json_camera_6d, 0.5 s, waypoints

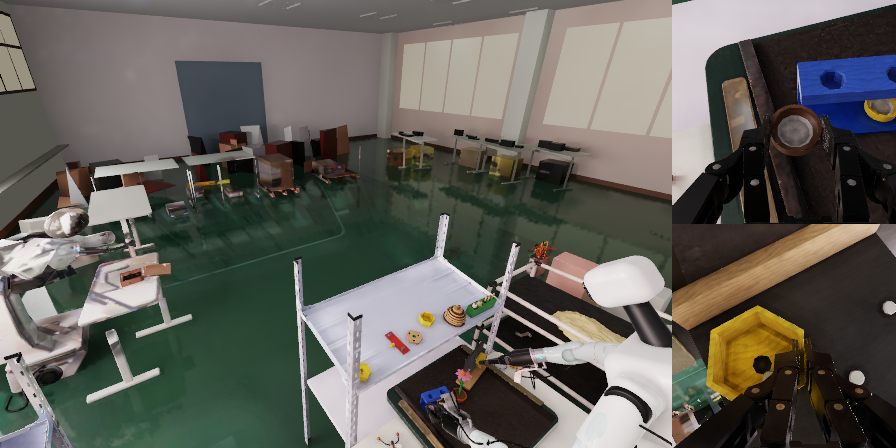R 739 704 1643, -79 35 51, -59 -20 -78, 4. L 417 801 1412, -27 15 95, 96 -6 28, 37. Camera 1421, 0 -91 -42
{"right": {"position": [0.739, 0.704, 1.643], "rotation": [0.170, 0.917, -0.360, -0.594, -0.197, -0.780], "gripper": 0.004}, "left": {"position": [0.417, 0.801, 1.412], "rotation": [-0.104, -0.986, 0.128, 0.958, -0.064, 0.281], "gripper": 0.037}}

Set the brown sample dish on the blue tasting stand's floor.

{"right": {"position": [0.739, 0.704, 1.643], "rotation": [0.171, 0.917, -0.361, -0.594, -0.196, -0.781], "gripper": 0.000}, "left": {"position": [0.458, 0.847, 1.448], "rotation": [-0.209, -0.967, 0.147, 0.932, -0.151, 0.331], "gripper": 0.000}}
